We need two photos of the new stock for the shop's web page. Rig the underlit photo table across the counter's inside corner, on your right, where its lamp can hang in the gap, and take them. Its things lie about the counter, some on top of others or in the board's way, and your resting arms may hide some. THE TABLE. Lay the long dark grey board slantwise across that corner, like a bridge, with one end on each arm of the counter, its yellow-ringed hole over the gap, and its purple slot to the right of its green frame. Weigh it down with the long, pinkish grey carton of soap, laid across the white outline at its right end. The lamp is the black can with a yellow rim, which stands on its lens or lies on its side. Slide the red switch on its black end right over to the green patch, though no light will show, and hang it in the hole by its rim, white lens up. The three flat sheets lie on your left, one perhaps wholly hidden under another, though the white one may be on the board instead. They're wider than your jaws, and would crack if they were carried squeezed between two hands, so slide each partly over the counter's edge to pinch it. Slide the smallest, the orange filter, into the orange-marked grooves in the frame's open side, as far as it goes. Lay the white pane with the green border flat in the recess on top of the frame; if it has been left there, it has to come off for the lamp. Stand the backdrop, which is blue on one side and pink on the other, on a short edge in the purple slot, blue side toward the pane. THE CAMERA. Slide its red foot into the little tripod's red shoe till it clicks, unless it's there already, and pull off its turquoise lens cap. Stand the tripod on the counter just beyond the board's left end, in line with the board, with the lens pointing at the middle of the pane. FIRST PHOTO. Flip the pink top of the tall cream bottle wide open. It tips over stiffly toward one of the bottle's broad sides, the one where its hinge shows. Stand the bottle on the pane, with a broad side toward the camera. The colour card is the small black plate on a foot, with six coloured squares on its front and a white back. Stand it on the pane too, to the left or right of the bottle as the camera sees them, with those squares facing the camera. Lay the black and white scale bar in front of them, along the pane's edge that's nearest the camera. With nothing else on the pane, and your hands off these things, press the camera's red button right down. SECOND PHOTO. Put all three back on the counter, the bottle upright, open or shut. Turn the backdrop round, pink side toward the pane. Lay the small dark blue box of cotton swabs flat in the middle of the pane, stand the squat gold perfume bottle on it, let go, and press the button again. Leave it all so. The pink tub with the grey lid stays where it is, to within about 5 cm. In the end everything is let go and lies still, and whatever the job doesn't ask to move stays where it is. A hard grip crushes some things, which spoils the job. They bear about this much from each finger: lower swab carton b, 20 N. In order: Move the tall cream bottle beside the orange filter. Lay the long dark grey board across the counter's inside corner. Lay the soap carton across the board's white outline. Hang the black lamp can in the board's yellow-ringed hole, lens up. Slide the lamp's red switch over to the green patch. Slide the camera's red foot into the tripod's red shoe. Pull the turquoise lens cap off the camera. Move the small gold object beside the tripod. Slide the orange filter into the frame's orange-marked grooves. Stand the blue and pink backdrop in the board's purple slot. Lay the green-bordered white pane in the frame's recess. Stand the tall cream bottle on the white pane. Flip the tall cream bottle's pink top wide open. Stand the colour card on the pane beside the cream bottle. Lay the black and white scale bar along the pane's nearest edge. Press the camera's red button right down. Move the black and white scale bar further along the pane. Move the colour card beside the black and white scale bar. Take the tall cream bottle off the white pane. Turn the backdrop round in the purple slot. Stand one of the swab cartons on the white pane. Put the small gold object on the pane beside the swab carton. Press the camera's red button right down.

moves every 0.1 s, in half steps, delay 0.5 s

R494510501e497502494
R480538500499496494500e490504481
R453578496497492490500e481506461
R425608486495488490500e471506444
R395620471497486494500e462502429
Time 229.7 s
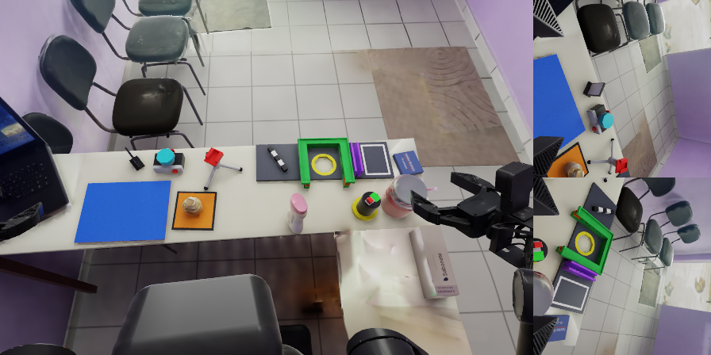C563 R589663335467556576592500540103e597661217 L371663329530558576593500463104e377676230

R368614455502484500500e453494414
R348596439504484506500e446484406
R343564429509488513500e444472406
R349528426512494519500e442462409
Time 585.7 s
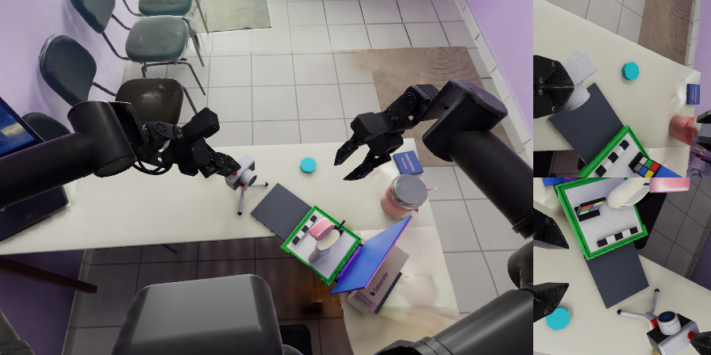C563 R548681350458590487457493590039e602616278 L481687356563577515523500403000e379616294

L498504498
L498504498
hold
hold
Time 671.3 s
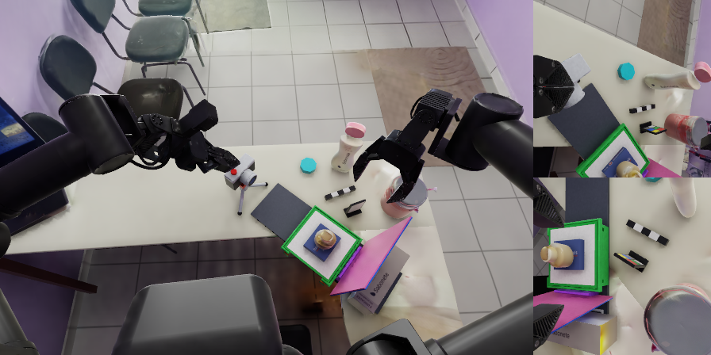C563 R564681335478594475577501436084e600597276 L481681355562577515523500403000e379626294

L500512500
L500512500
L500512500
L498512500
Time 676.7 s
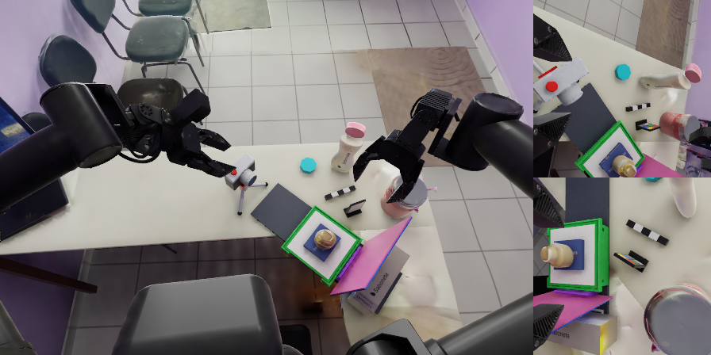C563 R564681335478594475577501436084e600597276 L479672355562577514523499403063e378622293

L490484501
L494494503
hold
L496502500
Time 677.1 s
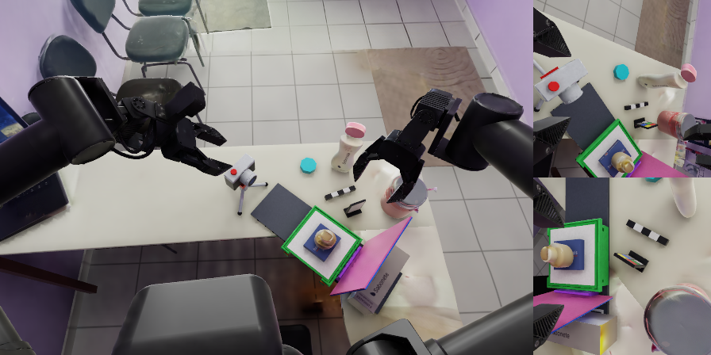C563 R564681335478594475577501436084e600597276 L477668354562577514523499403069e377620292

L496502500
hold
hold
hold
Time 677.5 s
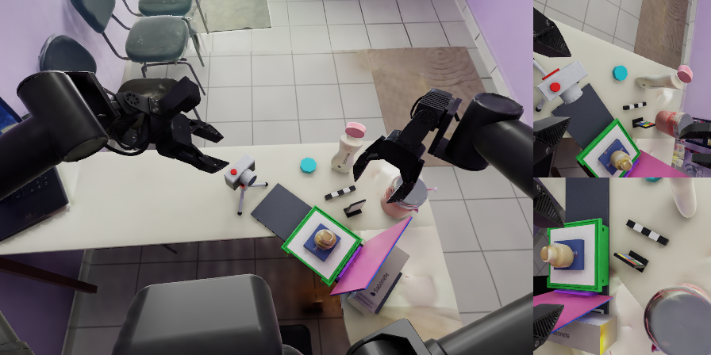C563 R564681335478594475577501436084e600597276 L476664354562577514523500403069e377618292

hold
hold
hold
hold
hold
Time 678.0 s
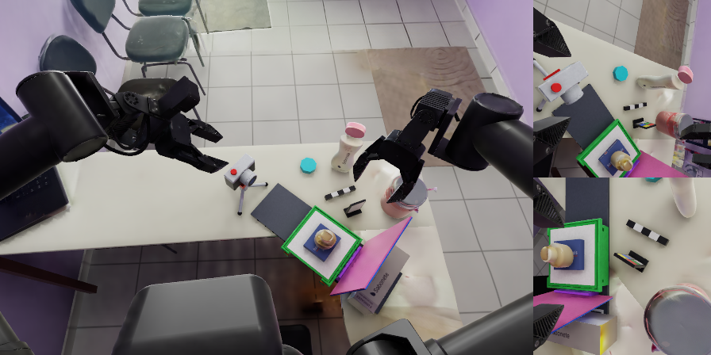C563 R564681335478594475577501436084e600597276 L475665354562577514523500403069e376618292

hold
hold
hold
hold
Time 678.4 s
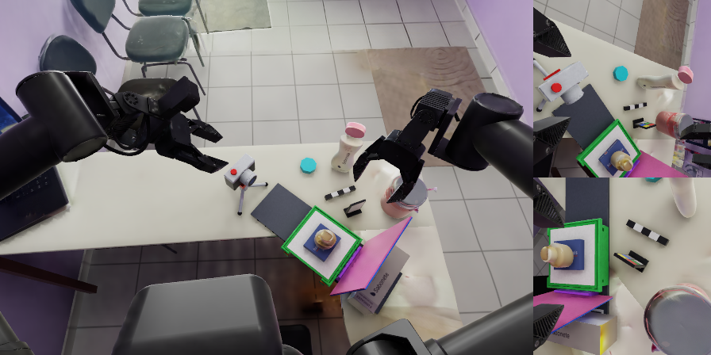C563 R564681335478594475577501436084e600597276 L475665354562577514523499403069e376618292

hold
hold
hold
hold
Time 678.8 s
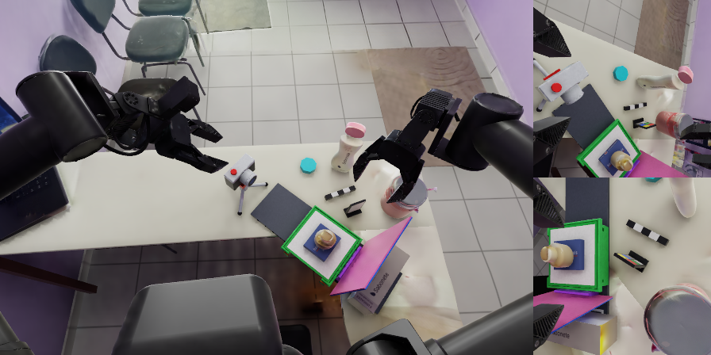C563 R564681335478594475577501436084e600597276 L475665354562577514523499403069e376618292

done
